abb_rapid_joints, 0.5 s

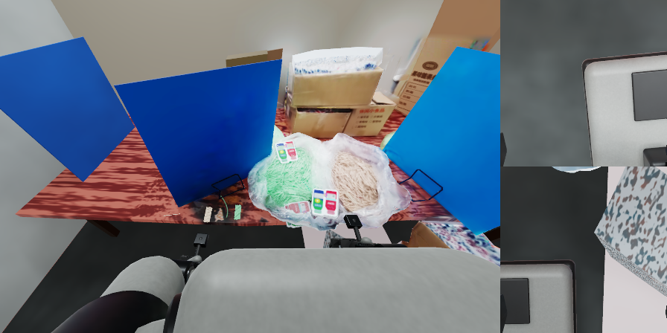R joints 53 28 24 -147 20 68 -7, 281 -286 138, 41 0 -91, -2 -100 -1, 89. L joints 56 32 11 -143 14 64 -2, 231 233 85, 29 -3 -96, -10 -100 0, 89. Torso joints 681. Base. Camera 64 58 792, 70 0 -72, -1 -100 0
T_ROB_R: MoveAbsJ [52.7,28.0,23.7,-147.2,19.5,67.6,-6.7], vmax, fine, tool0;
T_ROB_R: g_MoveTo 89.0;
T_ROB_L: MoveAbsJ [55.8,31.9,10.8,-143.3,13.9,64.5,-1.5], vmax, fine, tool0;
T_ROB_L: g_MoveTo 89.3;
Set_torso [680.8];
Set_base [0.0,0.0,0.0];

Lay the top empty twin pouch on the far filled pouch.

Set_base [24.9,-1.7,0.2];
